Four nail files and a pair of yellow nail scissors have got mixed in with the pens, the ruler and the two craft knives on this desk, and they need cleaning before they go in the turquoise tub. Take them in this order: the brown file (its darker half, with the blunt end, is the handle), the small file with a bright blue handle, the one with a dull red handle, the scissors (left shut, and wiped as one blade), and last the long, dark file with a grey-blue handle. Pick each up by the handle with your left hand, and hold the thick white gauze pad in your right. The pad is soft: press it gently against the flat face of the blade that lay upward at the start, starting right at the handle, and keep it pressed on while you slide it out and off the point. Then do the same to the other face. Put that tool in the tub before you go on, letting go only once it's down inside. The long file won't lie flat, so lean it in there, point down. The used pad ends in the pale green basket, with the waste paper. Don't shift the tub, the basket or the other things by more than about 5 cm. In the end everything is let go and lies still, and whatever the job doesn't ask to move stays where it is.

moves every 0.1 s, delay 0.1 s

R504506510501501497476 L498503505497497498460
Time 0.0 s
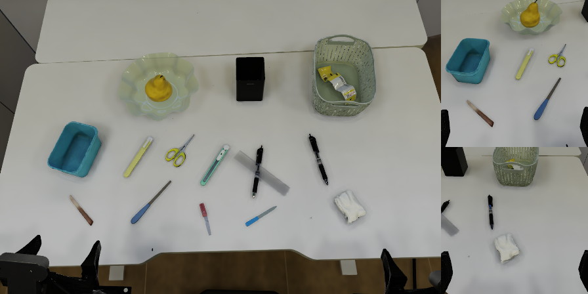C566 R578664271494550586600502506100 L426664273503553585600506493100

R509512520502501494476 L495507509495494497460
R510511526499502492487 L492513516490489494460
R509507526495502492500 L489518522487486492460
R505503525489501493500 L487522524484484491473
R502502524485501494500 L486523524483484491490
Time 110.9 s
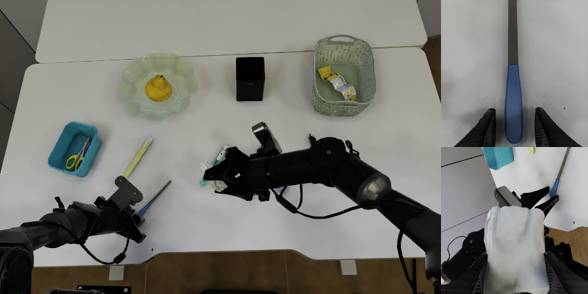C566 R489667303413549502546583469037 L440722297521594525578499437028

L500500500500500500494
L500500500
hold
hold
hold
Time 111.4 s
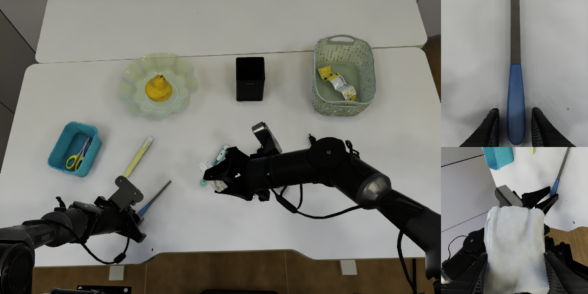C566 R489667303413549502546583469037 L439722298521594526578500437022

L500501498
L501503497498500500500
L501504495497500500500
L501504496497500500493
L500504496497500500493
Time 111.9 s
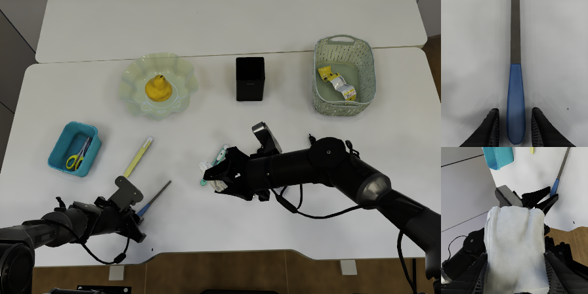C566 R489667303413549502546583469037 L439722298520595526578500438019

L501504496498501500490
L502504495498501499493
L502504495497501499495
L502504495497501499500
L502504495497500499500
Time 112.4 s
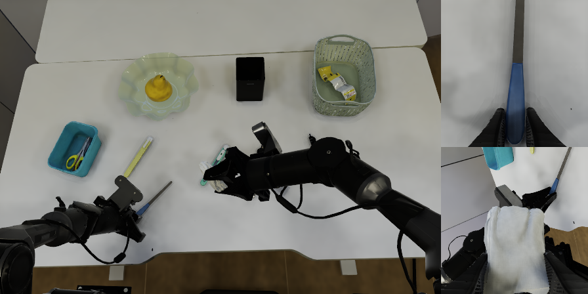C566 R489667303413549502546583469037 L439722298520595526578501438014

L502494496502501497486
L502483498506500495490
L510471499509500490490
L516461505511498487490
L516466505509498488490
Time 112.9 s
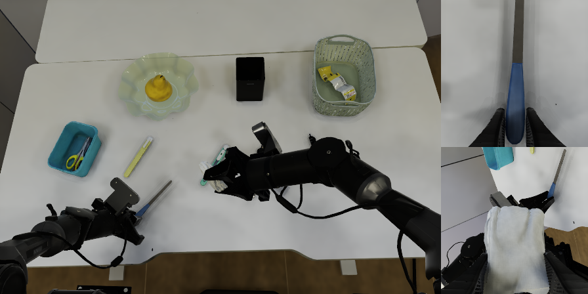C566 R489667303413549502546583469037 L442716297529590532579497438014

L522470502503498486490
L529472500498498484490
L527476501497498485490
L529474503495499486490
L533472503493501486490
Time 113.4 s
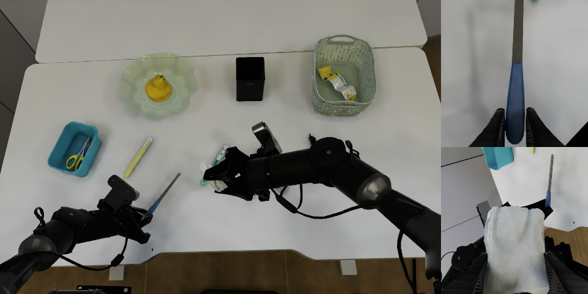C566 R489667303413549502546583469037 L452707295545584530578479441014

L529474504493501488490
L530474503491502489490
L530474502489503490490
L527478502489503492490
L524481501490504494490
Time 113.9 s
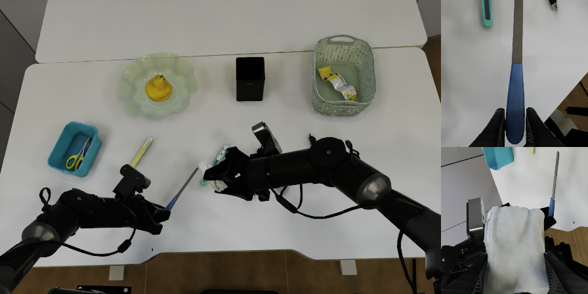C566 R489667303413549502546583469037 L464698295559580515572457445014

L521483501492504495490
L518484502493504496490
L515486503494503497490
L511489503496502498490
L510490503498502499490
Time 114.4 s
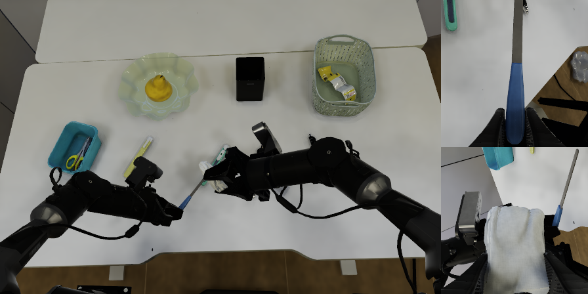C566 R489667303413549502546583469037 L470694294563578503568447449014

L509491503499502499490
R500501500 L509490504499502499490
L509490504498502499490
L510490504498502499490
L507491503
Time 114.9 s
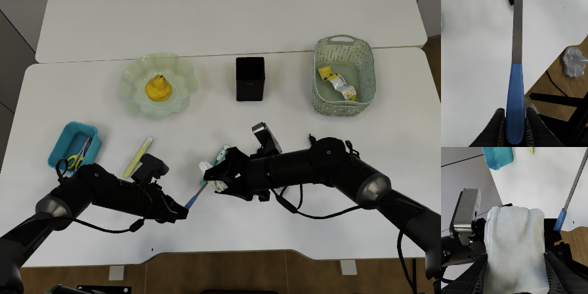C566 R489668303413549502546583469037 L473692294564577497566444450014

L505493503
L503494504
L502495505
L502495505
L502495505
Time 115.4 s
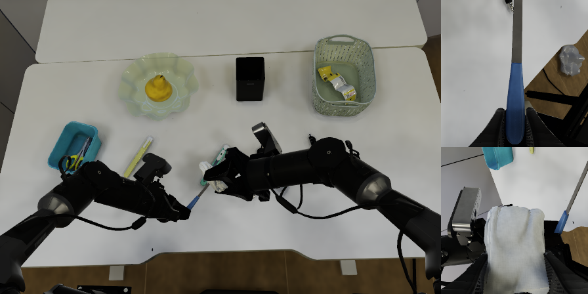C566 R489668303413549502546583469037 L474691294564577496566443451014

L502496504
L501497502
L500498501
hold
hold
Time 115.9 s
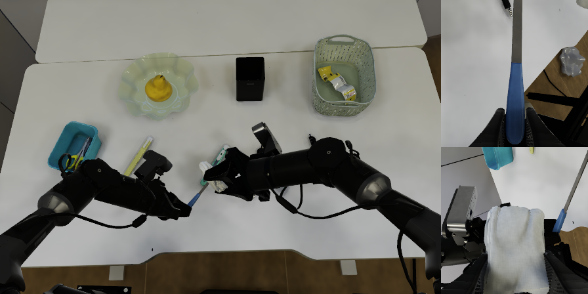C566 R489668303413549502546583469037 L475691295564577497565443450014

R492513502497494500490
R485526503495489501490
R486522502496490502490
R488517498496489503490
R489513497496489504490
R489515495495488504490
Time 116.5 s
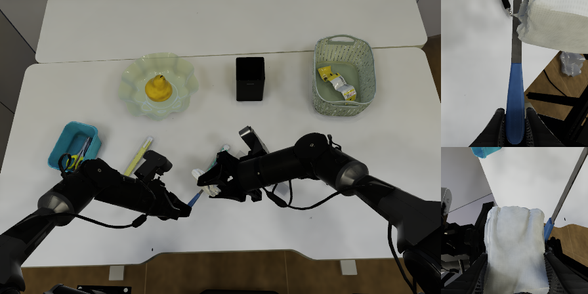C566 R485677303413548488549582471037 L475691295564577497565443450014

R489517494495488504490
R494514494496489504490
R498512493496490504490
R500507495497493503490
R501505496497495502490
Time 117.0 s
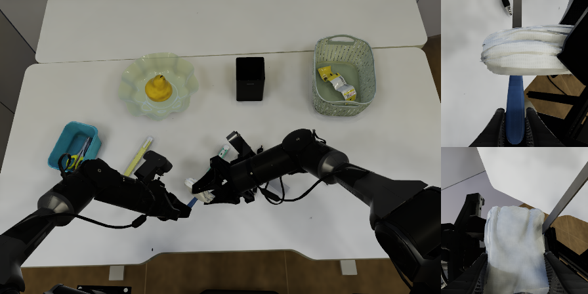C566 R482682301413543475549583473037 L474691294563577496565444449014

R501505497498497500490 L501499502
R501505497498498500490
R501505497498498499490
R501505497498498499490
R501504497
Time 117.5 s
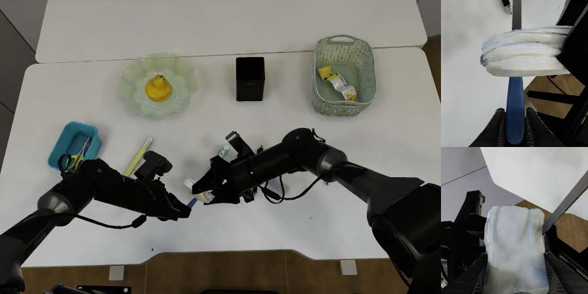C566 R482682301413542474548584474037 L474691294563577496565444449014

R501504497
R501504498
R501503499
R504504504499501499490
R506504508499502499490
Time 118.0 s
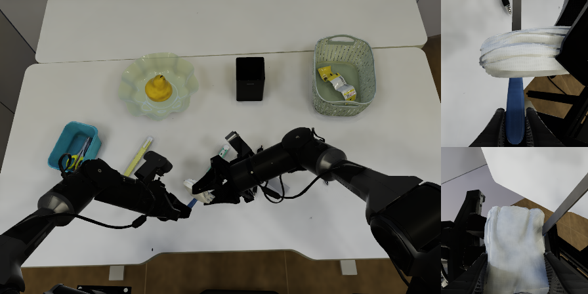C566 R482682301413541473548584473037 L474691294563577496565444449014

R510504513499504499490
R513505520499506498490
R516506525500508498490
R517504525501508499490
R518504526501508499490
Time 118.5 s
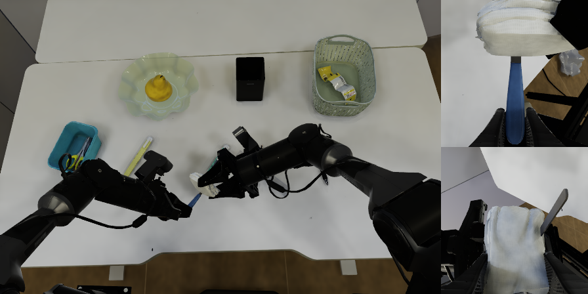C566 R486683306411540477546583468037 L475690294564577496565443450014

R518503526502508499490
R519503525502508499490
R519502525502509499490
R520502525502509499490
R520501524502508499490
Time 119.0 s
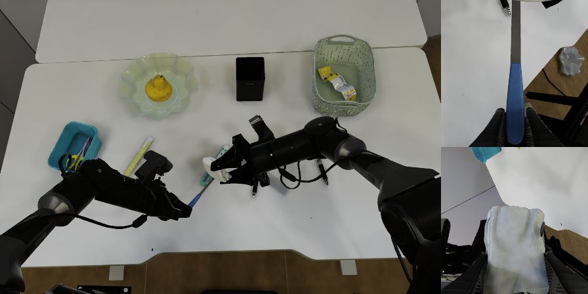C566 R492683315410540485543583464037 L475690294564577496565443450014

R520505521502508499490
R520509518502507499490
R520521505502505499490
R519530494502502499490
R514525492503501500490 L499503497
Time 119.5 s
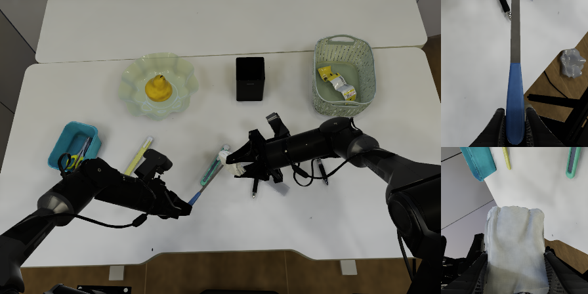C566 R500690316410542488543581461037 L475690295564577498565444449014

R500514487504498501490 L499503497
R487505480504495502490 L500502497
R478500474504493502490 L500502497
R474498472503492502490 L500502497
R481496482503494501490 L500502497
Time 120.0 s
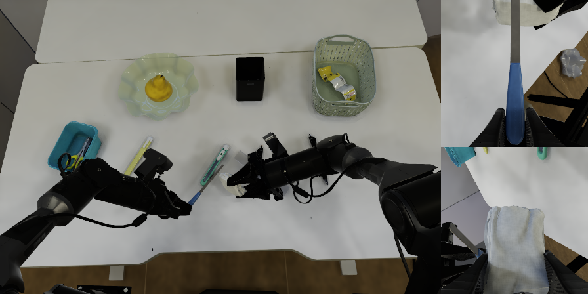C566 R497696306412542480547581465037 L475690295564577498565444449014

R483495487503496501490 L500502497
R483493489503497501490 L500502497
R483493489503496501490 L499502498
R484492492502497502490 L500501498
R487491497503499502490 L500501499
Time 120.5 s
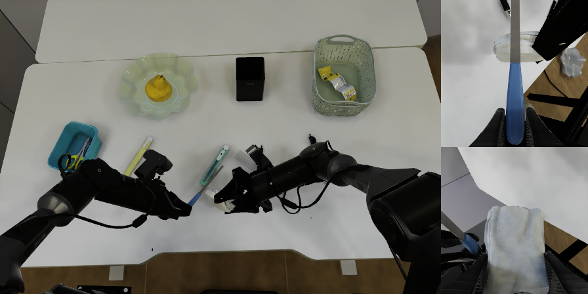C566 R492696299414543473550581469037 L475690295564577497565444449014

R486485499503499502490
R483478500503499502490
R486479502503500502490
R491483504504500502490
R495486505504501503490
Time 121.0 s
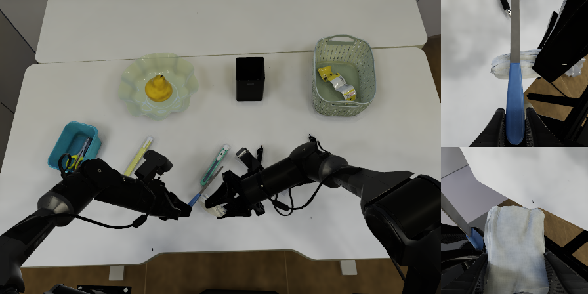C566 R488694297415543470551580469037 L475690295564577497565444449014

R495487506505501503490
R495487506505501503490
R495487506505501503490
R496489505504501502490
R497493504503501502490
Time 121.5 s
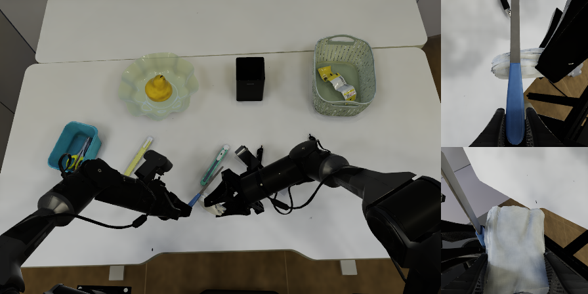C566 R487692297414543471550582472037 L475690295564577497565444449014

R498496502
R499497502
R499498501
hold
hold
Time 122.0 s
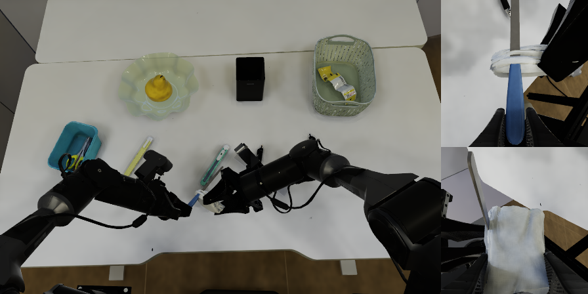C566 R487691298414542472549583472037 L475690295564577497565444449014

R502499504500501500490
R505498508500502500490
R509498515500504500490
R512498520500506500490
R515498523500507500490
R516498524500508500490
R517498524500508500490
R518498524500508500490
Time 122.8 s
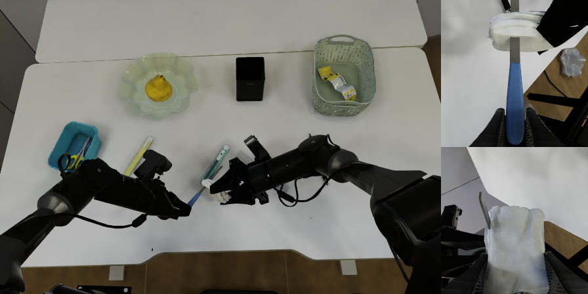C566 R491691305412542479547583469037 L475690295564577497566444450014

R518497524500508500490
R519497523500508500490
R519496523500508501490
R519496522501507501490
R523495526504505498490 L488500503501497502490
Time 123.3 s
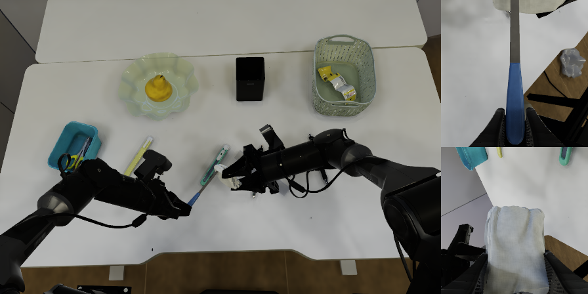C566 R498690314410542488543583465037 L475690295564577497566444450014

R527495528507502495490 L475501506502494505490
R531497530508500491490 L463501510503491507490
R534500529509499488490 L457500513503489509490
R535501530509499487490 L456500514503488509490
R535502529509499487490 L455500514503488510490
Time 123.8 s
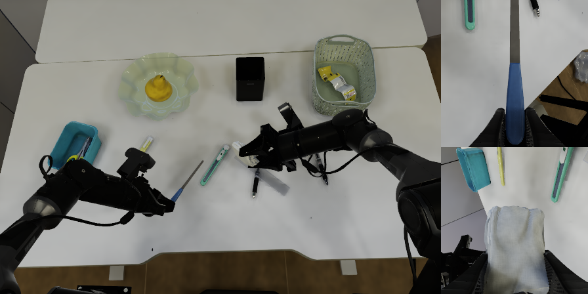C566 R508687326414551495550583476037 L462692298557582505575451455014

R534502529509499486490 L455499514503488510490
R534503528509499486490 L454498515503488510490
R524505519505500490490 L468496512503492507490
R524506518504500489490 L468495514502492507490
R526506521505501488490 L464495515502492508490
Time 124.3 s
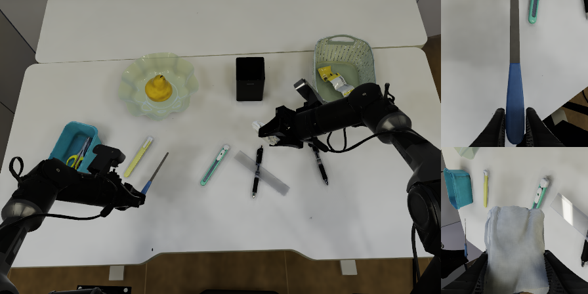C566 R518685336422563502562578488037 L447693302546588512585461464014

R531506526506501486490 L456496517501490510490
R525508519503501489490 L468497513501492508490
R526509519503502489490 L467498512500493508490
R527510521504502488490 L462499514499493508490
R531509525506502486490 L455499516499491510490
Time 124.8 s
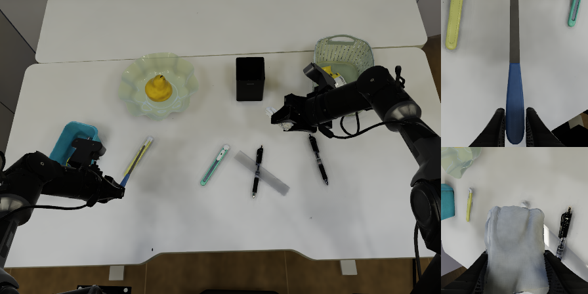C566 R527683345431572509572569496037 L433693307535592515591470472014

R525509519503502489490 L467498513500493507490
R526509520503502488490 L466498512499494507490
R528509523504503487490 L462498514499494508490
R532509527505503485490 L455498515498493510490
R526509519503503489490 L466498512499494508490
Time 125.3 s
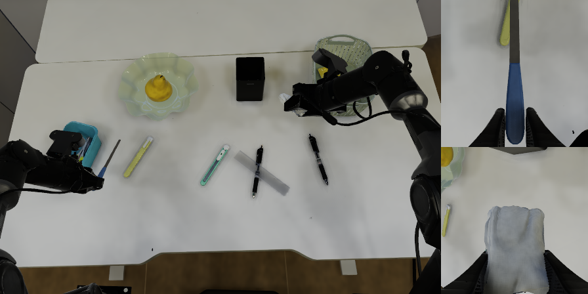C566 R535682354443581516582557502037 L419693311524596514596479480014

R526509519503503489490 L465498511499495508490
R528509522503503488490 L461498513498495509490
R532508526505504485490 L454497515498495510490
R526509519502504489490 L466497511499495508490
R528509520503504488490 L466499512498496508490
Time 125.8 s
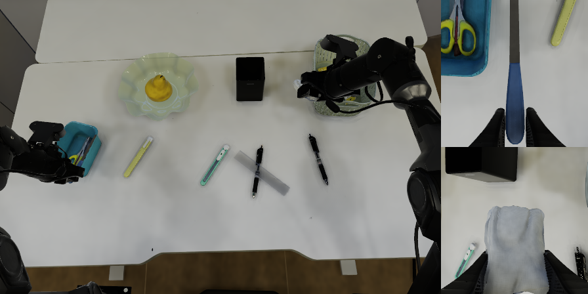C566 R543682362456587524590544505037 L405694315513599511598489485014

R531508524504505486490 L462501515497496509490
R534507526505505485490 L459502517496496510490
R538507529506506484490 L468509518493496508490
R540506532506507483490 L479516520490496507490
R536507529505507485490 L488516518490497505490
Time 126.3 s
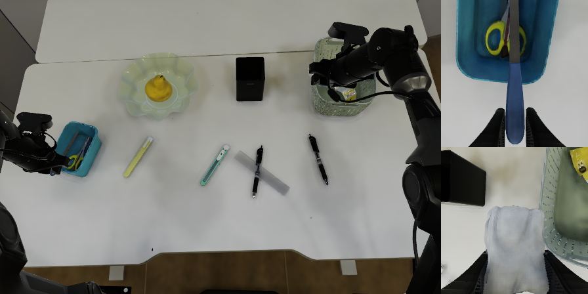C566 R553681372472590534596528505037 L394698321503600501599497488014

R537507530506507484490 L494515515491498504490
R538509531506507484490 L497515513491498503490
R536509528505507485490 L498512511493498503490
R534520525504507486490 L498510509495499503490
R532531524503507487490 L497507508496499503490
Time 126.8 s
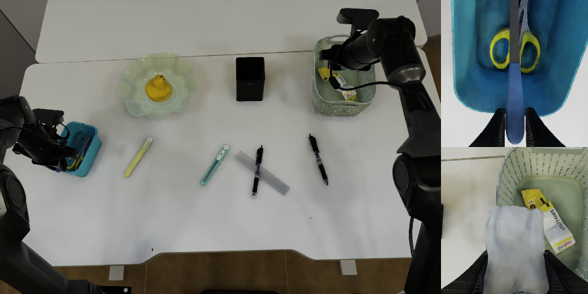C566 R564681382492590542600509501037 L394706325501599487599498489014

R527533521502506490490 L497504507497499502490
R520538515501504493490 L497501506
R515541509500503496490 L497501504
R512542506499503497490 L497501504
R511542503497503498490 L497500504
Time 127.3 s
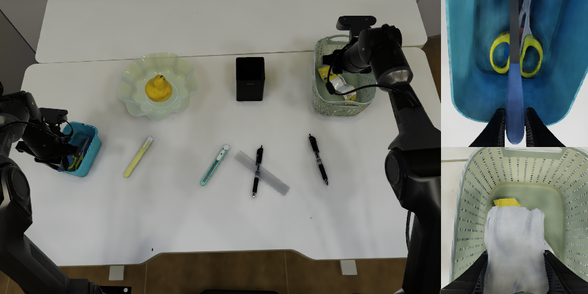C566 R568694387500590544600501498037 L394707325500599483599498489014

R510537502497503498490 L497500504
R510531501498502498490 L497501504
R510527501498502498490 L498501503
R510524501 L498500503
R510522501499502498490 L498500502
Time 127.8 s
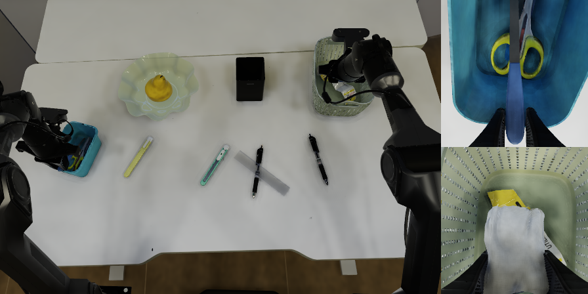C566 R568703387500591541600501498037 L394707326500599483599499490014

R510521501 L499500502
R510520501499502498490
R510520500498502499490
R510520500498502499490
R510517500498502498490
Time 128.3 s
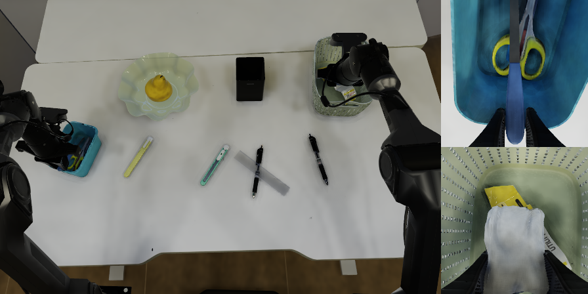C566 R569707387500592540600501498037 L394707326499599483599499490014

R509513500
R509511500
R509509501
R509509501
R509509501
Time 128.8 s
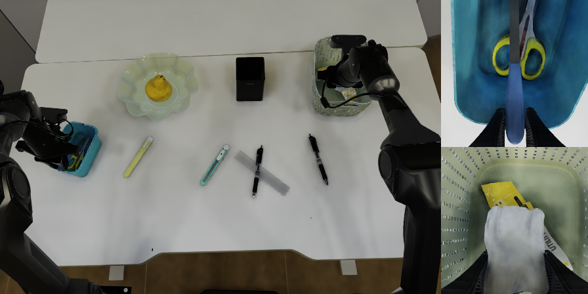C566 R569709387501592539600500498037 L394707326499599483599499490014

R507507501
R505504501
R502501501
hold
hold
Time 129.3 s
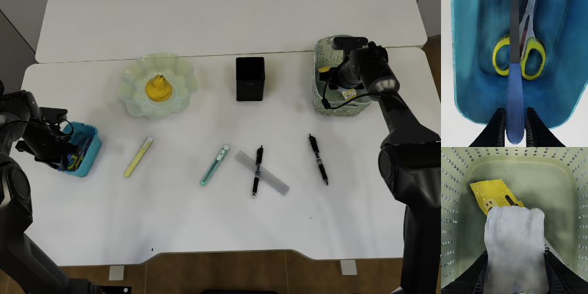C566 R571710387503592539600499496037 L394707326499599483599499490014

hold
R500501500500500500531 L500499500501500500514
R500500500500500500531 L500499500500500500510
R500501499500500500525 L500500499500500500507
R500501499500500500506
R500488499 L500487500505500499500
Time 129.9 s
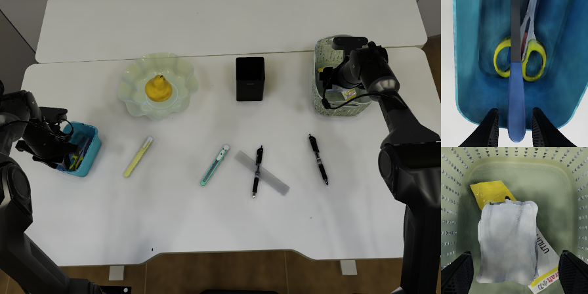C566 R571710387503592539600499496066 L393707326499599484599499490023

R500474499501500500500 L500474499510500499500
R500454499502500500500 L500460495516500498500
R500436500503500500500 L501452492521500497500
R500434500504500500500 L501456491520500497500
R500440498 L502462493518501498500
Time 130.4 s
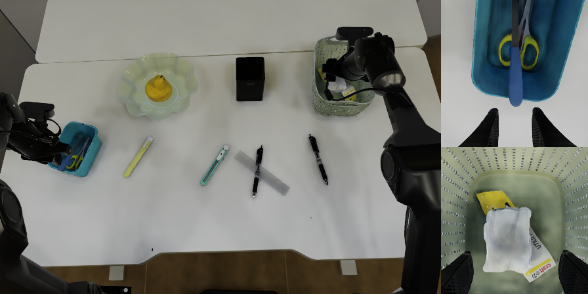C566 R571696388503591542600499495066 L393693325500600504599500490023

R499455497 L502473495514501498500
R499466496 L502480496511500499500
R498478496 L501488497507500499500
R498489496 L501494498504500499500
R498495497 L501497499
